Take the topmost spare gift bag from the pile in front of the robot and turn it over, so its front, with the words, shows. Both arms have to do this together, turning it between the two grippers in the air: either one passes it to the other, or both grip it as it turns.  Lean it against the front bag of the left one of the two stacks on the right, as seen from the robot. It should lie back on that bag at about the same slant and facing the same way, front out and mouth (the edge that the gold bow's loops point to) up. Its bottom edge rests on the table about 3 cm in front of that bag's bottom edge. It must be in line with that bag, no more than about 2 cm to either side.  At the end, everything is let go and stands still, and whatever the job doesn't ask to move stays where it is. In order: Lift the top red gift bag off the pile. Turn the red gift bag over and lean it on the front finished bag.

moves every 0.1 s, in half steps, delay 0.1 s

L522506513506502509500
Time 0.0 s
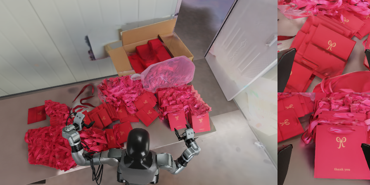C560 R580763334469529591595504531082e565771268 L425746343545558568585497447082e424740279

L547512525511502516500
L568516533514504524500
L575520534513506528500
L572520531511506529500
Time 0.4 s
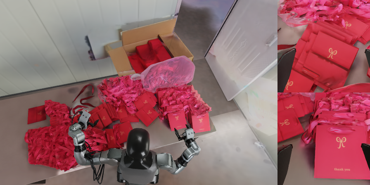C560 R580763334469529591595504531082e565771268 L434747349539557572583512446082e424744281

L574522530511508531500
L574522530511508531500
L565522524509508527500
L564524522509508529500
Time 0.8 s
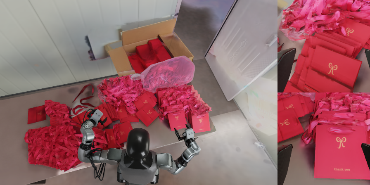C560 R580763334469529591595504531082e565771268 L447750354533557576577530444082e425746286

L569522523510510533500
L560518518509508529500e500478526
L559522516507510529500e498466527
L566522517507514531500
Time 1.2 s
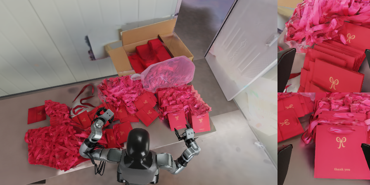C560 R580763334469529591595504531082e565771268 L457753358526558577567547443082e426744292

L557510515508514523500
L554518509506514525500
L558524509505516532500
L568524507507522539500e519452556
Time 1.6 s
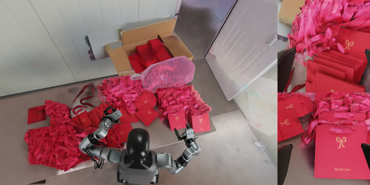C560 R580763334469529591595504531082e565771268 L469752361525554580552563442082e427738300

L561534502503522540500e529468564
L554544497498524539500
L552540495500526538500
L542522499507526539500
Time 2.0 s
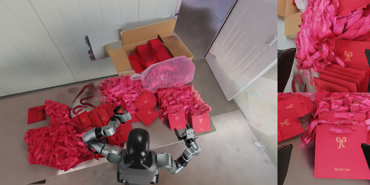C560 R580763334469529591595504531082e565771268 L482756361527557578526574437082e432733310

L540516497508528537500
L538514498510532533500e514464514
L540514495509536529500e507462505
L541516493508540525500
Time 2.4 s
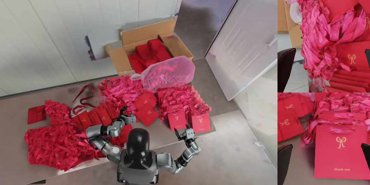C560 R580763334469529591595504531082e565771268 L488758360528559576498579439082e436729315

L541520489506542523500
L537516492510544521500
L537514492511548518500
L533516492512550514500
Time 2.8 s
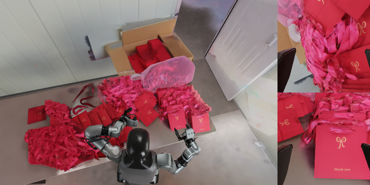C560 R580763334469529591595504531082e565771268 L493763357538562569474579444082e435726313

L530518497512550512500
L530522497514550510500
L530526497514552510500
L524528500515552508500
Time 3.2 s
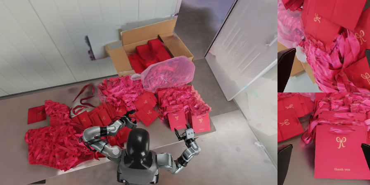C560 R580763334469529591595504531082e565771268 L497767356552561559455579458082e433726310

L523530504515552506500
L519534507516550501500
L518538509516550499500
L511524506512534500500
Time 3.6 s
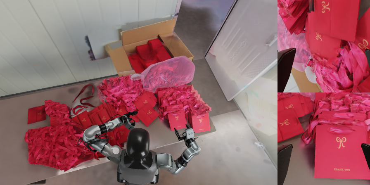C560 R580763334469529591595504531082e565771268 L500774357567557547446581479082e433729310

L509520507510528500500
L510518509510524498500
L510522511510526496500
L508518509510522496500
